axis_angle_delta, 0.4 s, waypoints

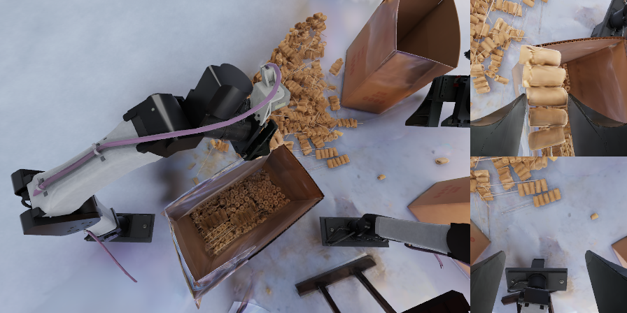R 274 -457 416, 46 2 -89, 0 -100 -2, 87. L 214 -55 399, 15 -78 -61, -86 -40 31, 44. Camera 53 6 830, 28 1 -96, 2 -100 -1

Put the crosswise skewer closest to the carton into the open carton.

right position: 0.0 0.0 0.0; gripper: 8.7
left position: -6.3 -1.3 -2.8; rotation: 0.70 -0.34 0.63 7.5; gripper: 3.7
